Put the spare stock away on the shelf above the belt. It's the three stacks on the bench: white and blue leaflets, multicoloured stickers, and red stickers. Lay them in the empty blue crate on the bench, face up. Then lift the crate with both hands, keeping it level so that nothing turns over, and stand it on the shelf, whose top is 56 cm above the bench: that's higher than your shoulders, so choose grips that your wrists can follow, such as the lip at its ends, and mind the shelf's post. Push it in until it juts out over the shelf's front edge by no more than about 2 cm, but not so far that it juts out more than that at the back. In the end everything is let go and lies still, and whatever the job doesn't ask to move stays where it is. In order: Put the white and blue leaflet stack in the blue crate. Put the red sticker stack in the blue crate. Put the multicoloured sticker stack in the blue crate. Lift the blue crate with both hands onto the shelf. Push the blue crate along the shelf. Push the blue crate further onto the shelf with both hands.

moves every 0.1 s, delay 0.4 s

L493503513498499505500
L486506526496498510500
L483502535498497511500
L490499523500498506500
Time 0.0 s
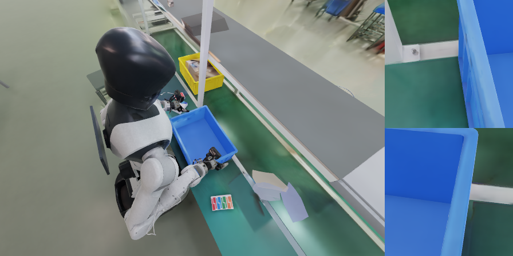C559 R558709326580523555557500418121e445692239 L501713430591529531533499406121e368689384

L491499522499498506500
L487503527496497509500
L485500533497496510500
L485502533497495511500
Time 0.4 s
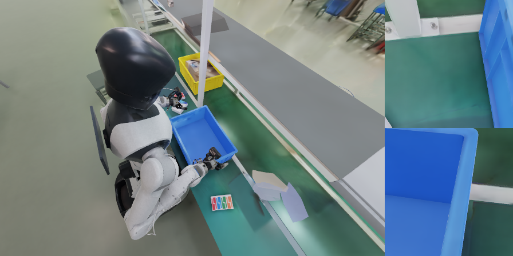C559 R558709326580523555557500418121e445692239 L495716440585542532536499407121e368689388

L484504534496494512500
L488502527497495509500
L488503527496494510500
L486509529493493513500
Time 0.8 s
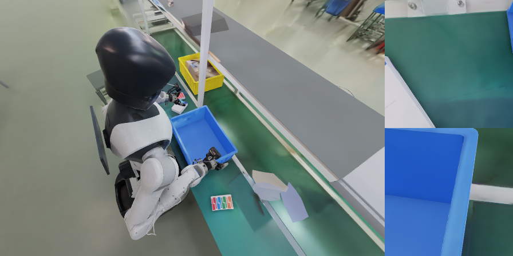C559 R558709326580523555557500418121e445692239 L489718450576557533540498409121e370691395

L487509531493492514500
L489510528493492514500
L492512522492492513500
L493515518491491513500
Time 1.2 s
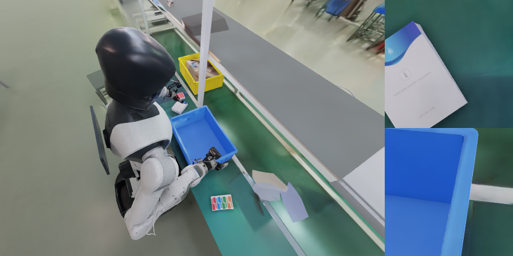C559 R558709326580523555557500418121e445692239 L483722461562572533548499412121e374692405

L496518513491491513500e513485542
L498518510491491512500e511480543
L497521506491490513500
L499522503490489512500
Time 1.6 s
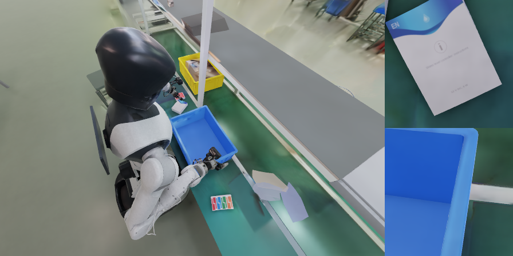C559 R558709326580523555557500418121e445692239 L478727469544585530558499418121e380692418

L502523500489490510500e521488527
L502523499489489509500e519482530
L499513502495493507500
L501511500496494505500
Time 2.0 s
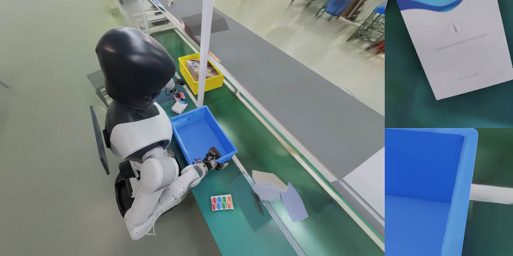C559 R558709326580523555557500418121e445692239 L476737472521596521571500429121e388687433

L502513498494493505500
L502515498493493505500e513490514
L501508501496496504500
L500506502498496503500
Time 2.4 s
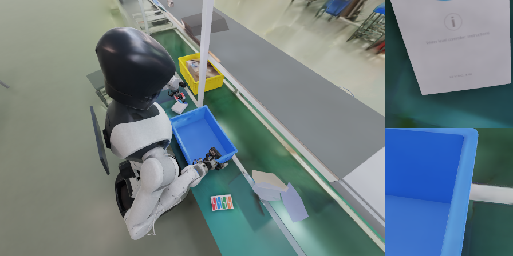C559 R558709326580523555557500418121e445692239 L477743471509599512579500439121e394683441

L501507500497495502500
L501508499496495502500e506490510
L501507499496495502500e506487512
L498506503498496503500
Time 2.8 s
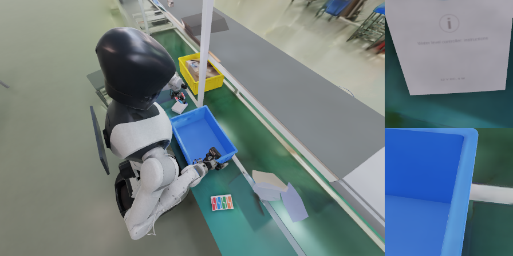C559 R558709326580523555557500418121e445692239 L477747470503600506583501445121e399680444

L500506501497496503500
L501504500498498502500
Le501495504
Le499495504
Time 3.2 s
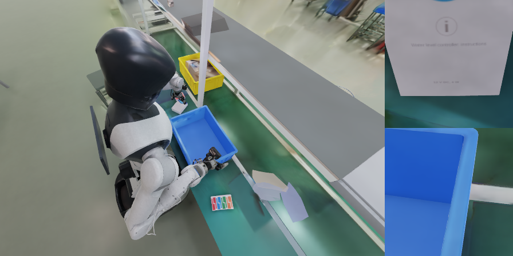C559 R558709326580523555557500418121e445692239 L477751470500600500587500450121e401678447

hold
hold
hold
hold
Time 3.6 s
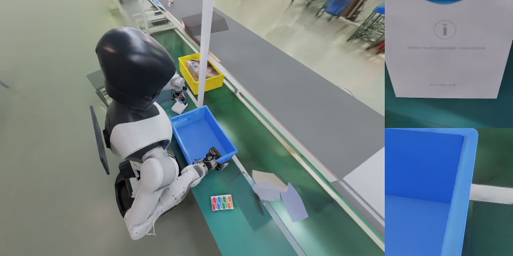C559 R558709326580523555557500418121e445692239 L477752470498600498588501452121e403678448

hold
L499504499
L499508498
L498511497
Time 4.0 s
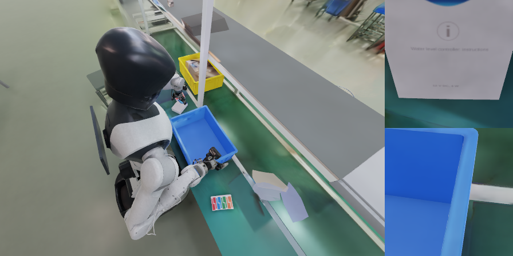C559 R558709326580523555557500418121e445692239 L477752470498600499588501452121e403678448

L498512497499501500500e499493504
L497512498e498491506
L496510501501502501500
L498508500
L499508499
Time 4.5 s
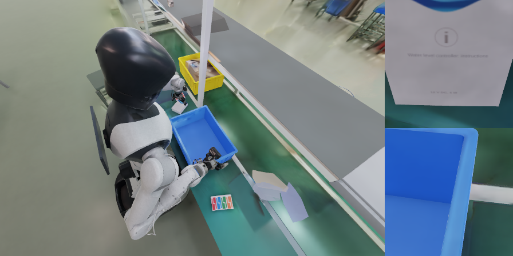C559 R558709326580523555557500418121e445692239 L478755469499600497588499452121e403678448

L499510499
L499512498e502498502
L499512498e502497503
L498510501
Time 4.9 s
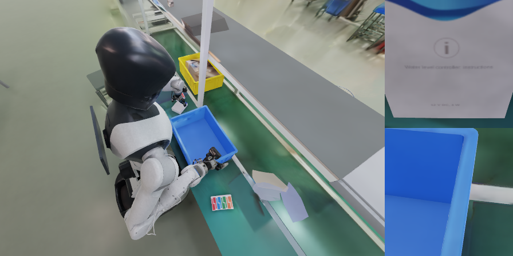C559 R558709326580523555557500418121e445692239 L477758469499600499587500451121e403677449

L499508501
L500508499
L500508499
L500509499
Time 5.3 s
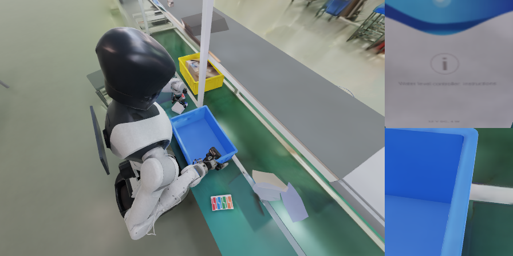C559 R558709326580523555557500418121e445692239 L477762469498600499587501451121e404677449

L499508500
L499505500500500500460
L499502500500500500460e500496503
L499501499500500500460e500496503
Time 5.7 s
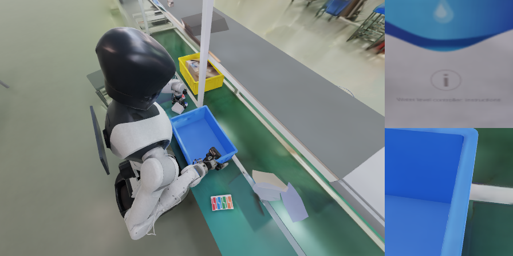C559 R558709326580523555557500418121e445692239 L477765469498600498587501451121e404678448

L499502499500501501460
L499502499500501501460
L499502499
L499501499
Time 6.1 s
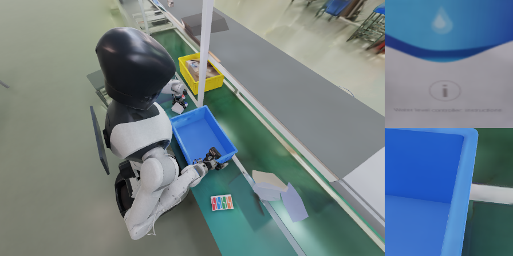C559 R558709326580523555557500418121e445692239 L477766469499600498587500451111e405678448

L499501499
L499502499
L499502499
L499501499
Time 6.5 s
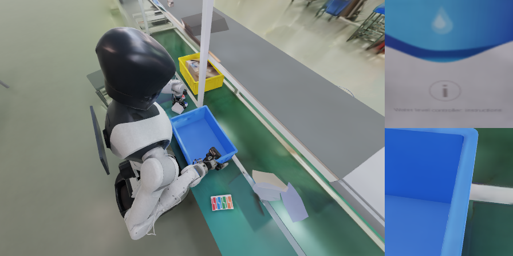C559 R558709326580523555557500418121e445692239 L477766469498600498587501451111e404676449

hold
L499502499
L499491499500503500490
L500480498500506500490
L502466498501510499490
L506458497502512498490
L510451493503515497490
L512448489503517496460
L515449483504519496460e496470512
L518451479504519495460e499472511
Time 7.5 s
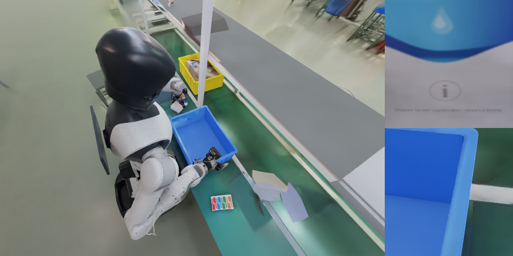C559 R558709326580523555557500418121e445692239 L476755468498600499581501441098e402671451

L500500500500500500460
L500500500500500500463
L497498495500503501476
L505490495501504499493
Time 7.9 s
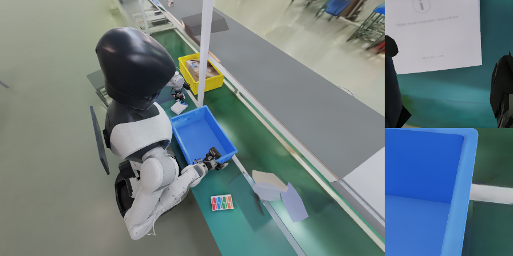C559 R558709326580523555557500418121e445692239 L481736461504600503563500423038e400662455

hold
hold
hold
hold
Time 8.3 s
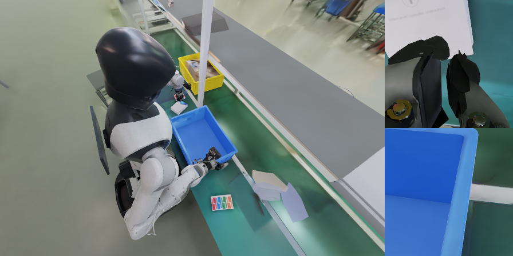C559 R558709326580523555557500418121e445692239 L481736461504600504563500423000e400660456

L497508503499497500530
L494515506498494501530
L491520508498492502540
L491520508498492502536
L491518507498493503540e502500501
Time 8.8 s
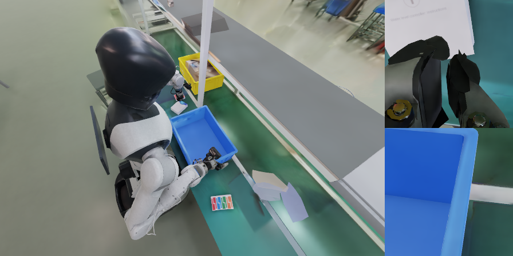C559 R558709326580523555557500418121e445692239 L481736462504600503564500423004e400661456

L493515505499494502540e503498502
L495511506500496501528
L497506504500498501513
L497506502499498501534
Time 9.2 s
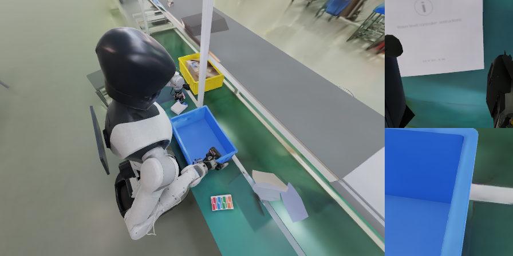C559 R558709326580523555557500418121e445692239 L478744465501600500572500431063e400662455

L497507501499497501531
L497508503499497501521
L497508502499497501505
L497508502e502497502
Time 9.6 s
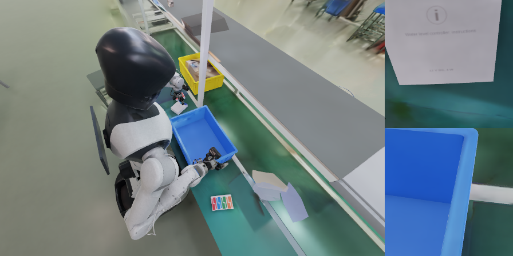C559 R558709326580523555557500418121e445692239 L477747466500600500575501434095e401662455

L497507501499498501500e501496502
L497502503
L500500502
hold
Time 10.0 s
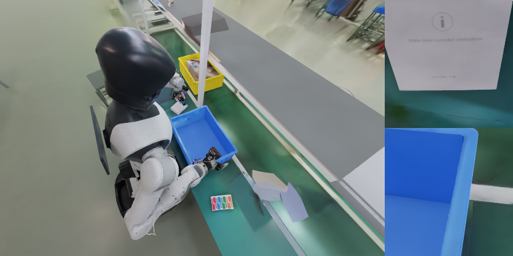C559 R558709326580523555557500418121e445692239 L477750467499600499577500437120e402663455

hold
hold
hold
L499504500
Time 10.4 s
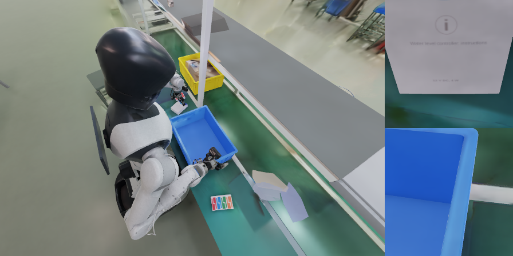C559 R558709326580523555557500418121e445692239 L476751468498600498578501438120e402663456

L499508500
L498511499
L498511498
L498511499
L498511499
L497512499
L498509498
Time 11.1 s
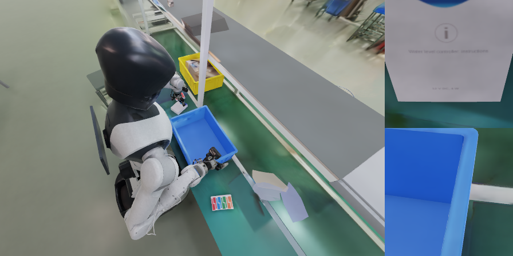C559 R558709326580523555557500418121e445692239 L476753468498600499578501438120e402664455

L498509499
L499510499
L498512499
L498512499
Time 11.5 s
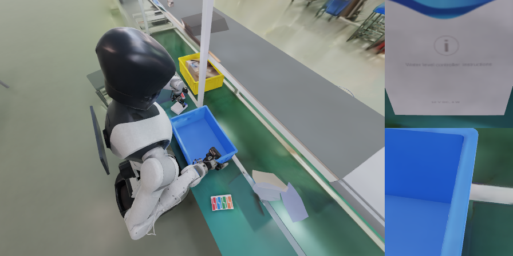C559 R558709326580523555557500418121e445692239 L476757468498600499578501438120e403666455

L498512500
L498511499
L499510499
L499509499
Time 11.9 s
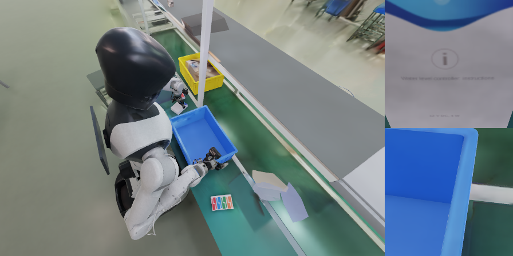C559 R558709326580523555557500418121e445692239 L476760468498600499578501438120e404667454

L499509499
L498508499
L498508499
L498505500500500500460
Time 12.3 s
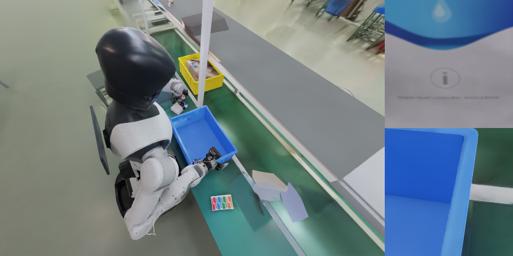C559 R558709326580523555557500418121e445692239 L476765468498600499578501438120e405669453

L499503500500500500460
L499501499500500500460
L499501499500500500460
L499501500500500500460
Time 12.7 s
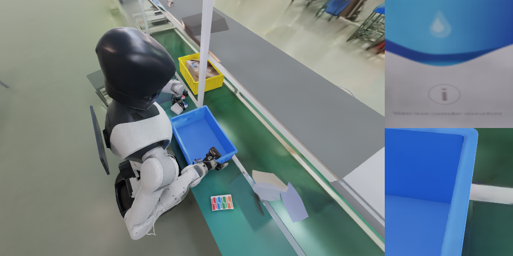C559 R558709326580523555557500418121e445692239 L476767468498600499578501438111e405670453

hold
hold
hold
hold
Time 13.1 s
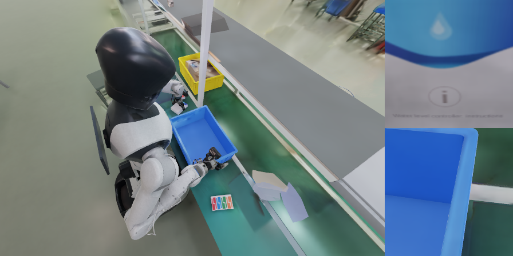C559 R558709326580523555557500418121e445692239 L476767468498600499578501438111e405670453

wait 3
L499501499
L499499499
L499496499
L499493500
L499492501
L501490501
L501490500
L502493501
L502495502
L502497501
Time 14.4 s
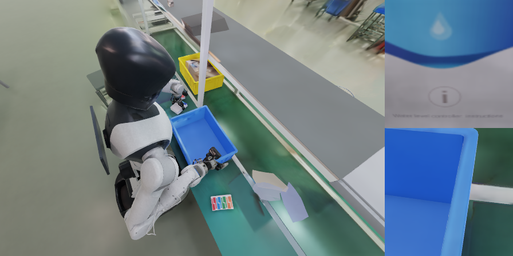C559 R558709326580523555557500418121e445692239 L475765467498600499578501438111e404669453

L502497501
L502498501
L502498501
L501498501
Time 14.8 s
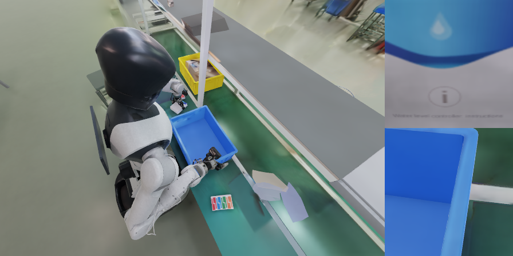C559 R558709326580523555557500418121e445692239 L475763467498600499578501438111e404668453

hold
hold
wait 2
L502491499500504500490
L503483497501508500490
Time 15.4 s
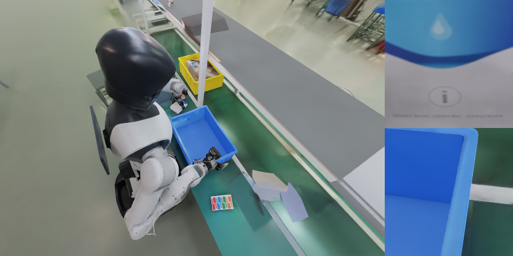C559 R558709326580523555557500418121e445692239 L475763468498600499578501438111e404667454

L504475497501511499490
L504472496501512499490
L509461492502515498490
L514452485503518497490
L520449478503520495490
L524451474503520494490
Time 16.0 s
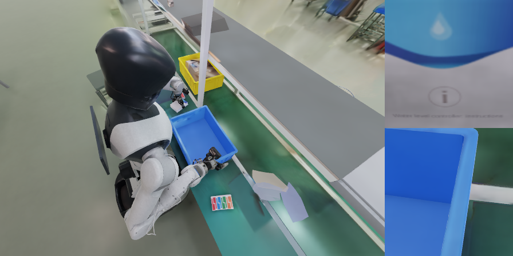C559 R558709326580523555557500418121e445692239 L476755466499600499571500429111e403664455

L528456469503519494490
L530460465503518493490
L528470466502514494490
L524478470502511495490e515497504
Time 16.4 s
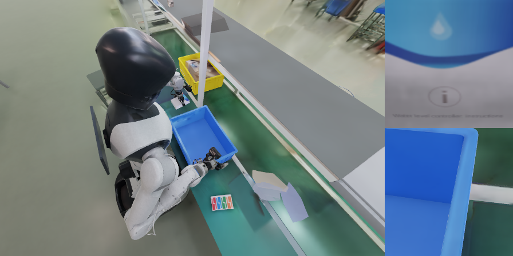C559 R558709326580523555557500418121e445692239 L483735458504600503548500412111e402657457

L521482473502510495490e515495504
L514487482501507497490
L514490480501506497490
L516490475501507497490
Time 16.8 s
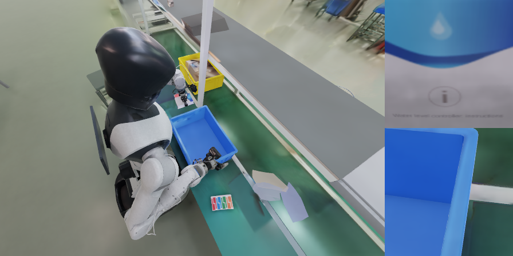C559 R558709326580523555557500418121e445692239 L493722445513599504529500404111e406657458

L520488468500509496490e520498502
L515492478500506497490e515492503
L513493479501505498490
L515493473501506498490
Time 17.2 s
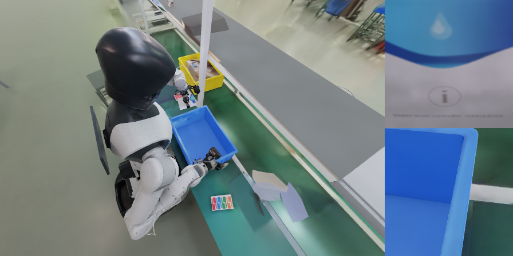C559 R558709326580523555557500418121e445692239 L498718438517598505521501402111e411656459

L518493465500507497490
L512495476500505498490e518494501
L510498475500504499490e520491501
L512499472501504499490
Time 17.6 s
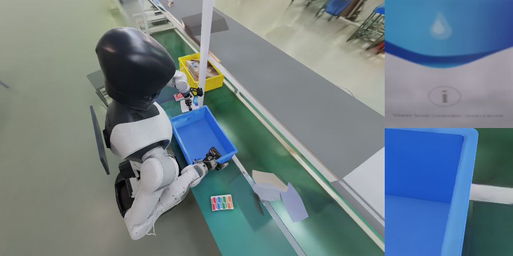C559 R558709326580523555557500418121e445692239 L504714426522598503511501401111e419655460

L513500464500506500490
L508500475500504500490
L505506476500503502490e522492497
L502512471500502504490e527491495
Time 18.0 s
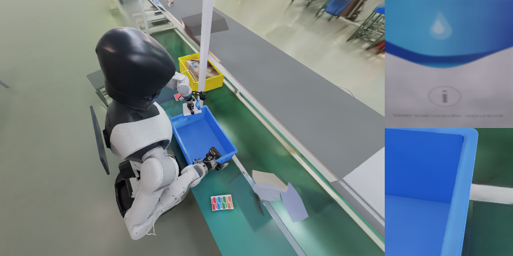C559 R558709326580523555557500418121e445692239 L508713417524597502506500400111e426655459

L501514466501504504490
L501509478501503503490
L496517483500502504490
L492526485500502506490e516497494
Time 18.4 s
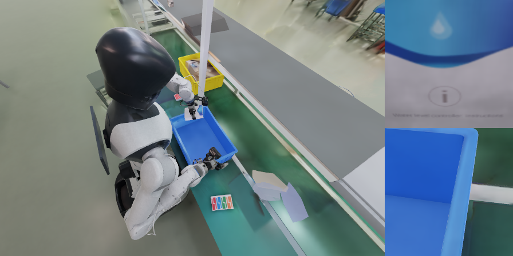C559 R558709326580523555557500418121e445692239 L511714405522598500501500400111e436655457

L487533480500503509490e519498492
L492522490502502505490
L494523493501503504490
L491531494501505505490
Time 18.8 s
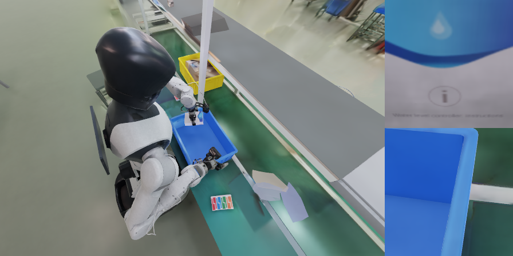C559 R558709326580523555557500418121e445692239 L509721394515599499497499400111e445655454

L486538493501506507490e509506493
L490527495500504505490e508500496
L493527499501504504490
L495532499501506503490
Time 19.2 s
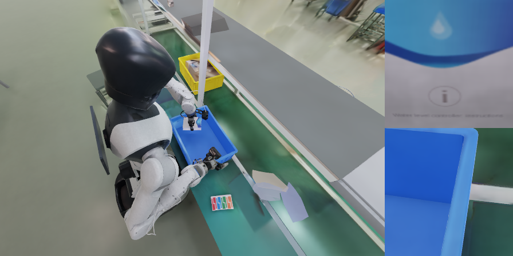C559 R558709326580523555557500418121e445692239 L506731391508600500492501400111e450656452

L490539497501507504490
L492528498500505503490
L494526499500505502490
L497526499500506502490
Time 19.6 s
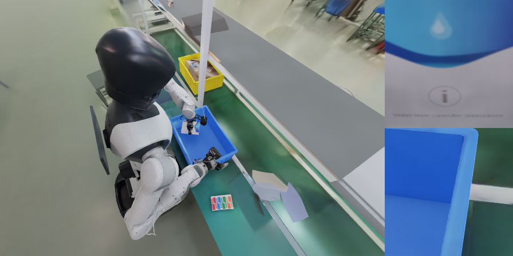C559 R558709326580523555557500418121e445692239 L503743390503600501485501401111e452658450

L494527499501505503490
L496522499501504501490
L497516499500503501490
L497513499500503501490
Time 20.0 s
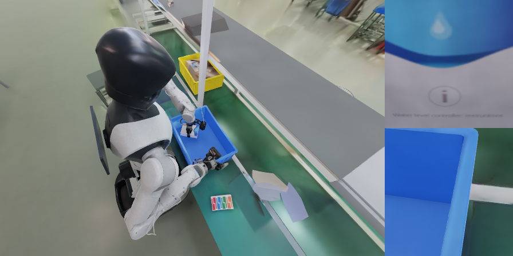C559 R558709326580523555557500418121e445692239 L501752390500600501478501403111e453662448

L498511500
L497511499500502501490
L498510499500503501490
L498510499
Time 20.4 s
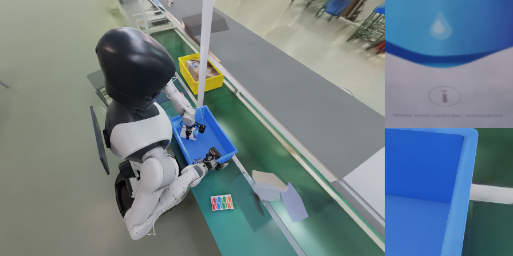C559 R558709326580523555557500418121e445692239 L501760390499600501472501404111e454665446

L498510499500502501490
L498509499
L498506499500501500514
L498503499500501500511
